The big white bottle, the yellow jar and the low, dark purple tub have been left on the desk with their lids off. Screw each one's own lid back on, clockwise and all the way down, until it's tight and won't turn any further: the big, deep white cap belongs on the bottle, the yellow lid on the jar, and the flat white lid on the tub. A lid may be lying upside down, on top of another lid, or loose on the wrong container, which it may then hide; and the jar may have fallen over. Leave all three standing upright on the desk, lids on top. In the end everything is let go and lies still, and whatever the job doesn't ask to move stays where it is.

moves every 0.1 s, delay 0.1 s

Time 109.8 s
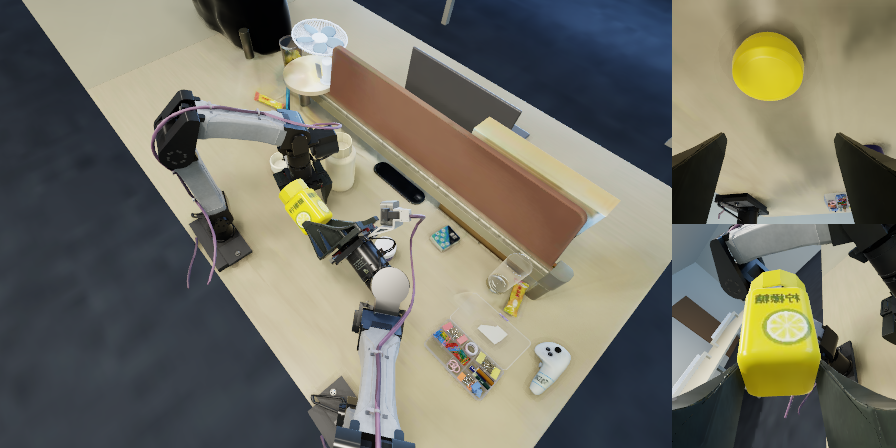C559 R491637337438473574541569559054 L478700383503600496591498541087

L482530506505501506500
L484532506505501506500
L485529506505501506500
L487526505504501506500
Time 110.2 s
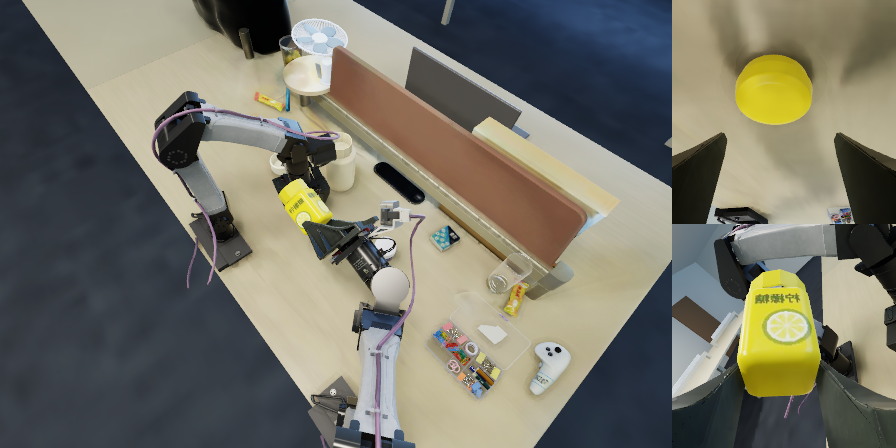C559 R491637337438473574541569559054 L476708383502600498591499541087

L489522505504501505500
L490519504503501505500
L490515504503501504500
L490514504503501504500
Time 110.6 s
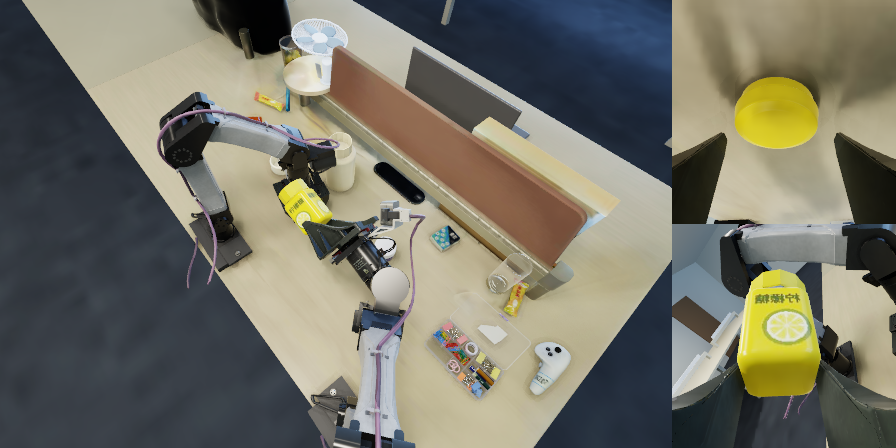C559 R491637337438473574541569559054 L475713383501600499591499541087

L490514504503501504500
L490514504503501504500
L490514504503501504500
L490513504503501504500
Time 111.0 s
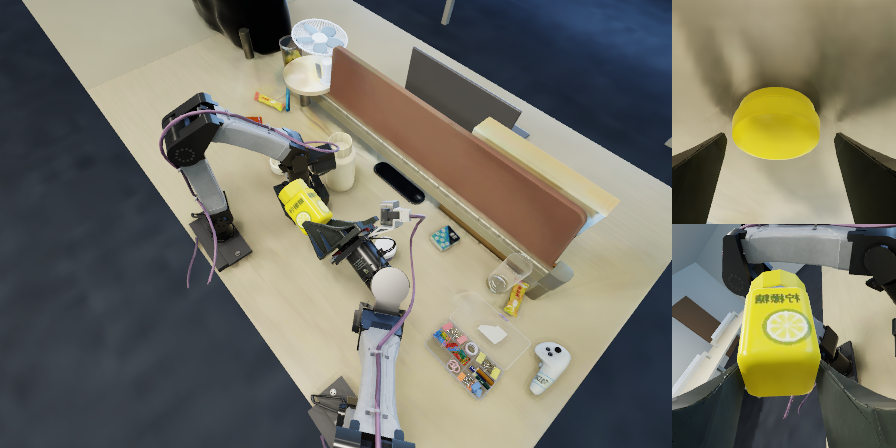C559 R491637337438473574541569559054 L475716383501600499591499541087

L490511504503501505500
L490508504503501505500
L491507504503501504500
L491506504503501504500
